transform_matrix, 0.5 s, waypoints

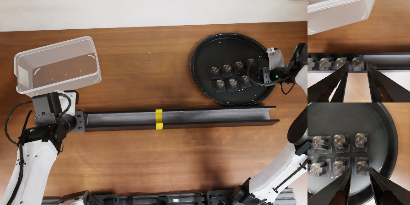R 456 -421 50, 47 11 -88, 16 -99 -3, 42. L 292 286 105, 48 0 -88, 1 -100 0, 39. Camera 66 24 792, 36 -1 -93, -4 -100 -1
right matrix: 0.866 0.164 0.472 0.456 0.128 -0.986 0.108 -0.421 0.483 -0.033 -0.875 0.050; gripper: 0.042
left matrix: 0.875 0.006 0.484 0.292 0.005 -1.000 0.002 0.286 0.484 0.001 -0.875 0.105; gripper: 0.039

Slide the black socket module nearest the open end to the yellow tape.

right matrix: 0.888 0.039 0.458 0.406 0.036 -0.999 0.016 -0.358 0.458 0.002 -0.889 0.119; gripper: 0.043
left matrix: 0.879 -0.003 0.477 0.293 -0.003 -1.000 -0.001 0.288 0.477 0.000 -0.879 0.085; gripper: 0.038
